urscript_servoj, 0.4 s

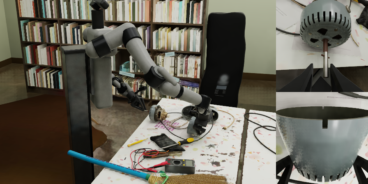R joints -24 46 -32 -68 -46 -41 -36, 512 -274 57, 23 38 -89, 73 55 42, 89. L joints 30 67 -19 -132 33 12 -18, 316 76 57, 38 -75 -54, -72 -61 34, 25. Torso joints 689. Base. Camera -393 -1579 826, 35 87 -34, 93 -38 0
servoj([-0.4141, 0.8111, -0.5596, -1.1832, -0.8011, -0.7127, -0.6255]) # right
rq_move(2) # right
servoj([0.5189, 1.1726, -0.3382, -2.2955, 0.5808, 0.2130, -0.3184]) # left
rq_move(183) # left
set_torso([0.689])
set_base([0.000, 0.000, 0.0000])

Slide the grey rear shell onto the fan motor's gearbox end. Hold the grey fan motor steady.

servoj([-0.4097, 0.7791, -0.5469, -1.1529, -0.8285, -0.7205, -0.6175]) # right
rq_move(3) # right
servoj([0.4877, 1.1658, -0.3832, -2.2813, 0.5770, 0.2143, -0.3170]) # left
rq_move(255) # left
set_base([0.000, 0.000, -0.0002])
